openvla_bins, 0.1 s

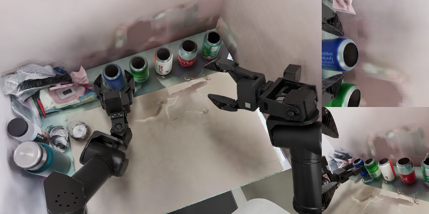R 122 -72 807, -72 -24 65, 21 82 54, 86. L -168 -122 1030, -19 -83 53, 98 -18 6, 78. Camera 1023, 0 -31 -95

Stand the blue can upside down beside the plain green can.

128 128 128 128 128 128 238 129 134 122 128 128 128 217
